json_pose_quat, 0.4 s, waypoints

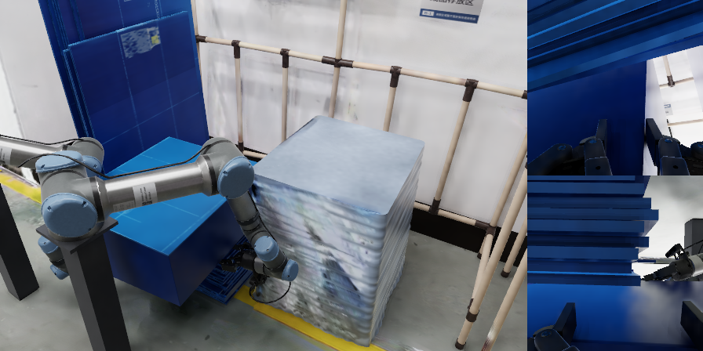R 458 -464 294, -1 97 -24, -100 -2 -4, 87. L 346 -16 304, 95 -19 26, 10 94 33, 36. Camera -507 -1305 1463, 70 48 -54, 57 -82 1
{"right": {"position": [0.458, -0.464, 0.294], "rotation": [0.441, -0.570, 0.545, 0.428], "gripper": 0.087}, "left": {"position": [0.346, -0.016, 0.304], "rotation": [0.790, 0.167, 0.586, 0.060], "gripper": 0.036}}

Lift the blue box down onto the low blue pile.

{"right": {"position": [0.458, -0.471, 0.285], "rotation": [0.443, -0.567, 0.548, 0.427]}, "left": {"position": [0.348, -0.020, 0.298], "rotation": [0.793, 0.165, 0.583, 0.057]}}
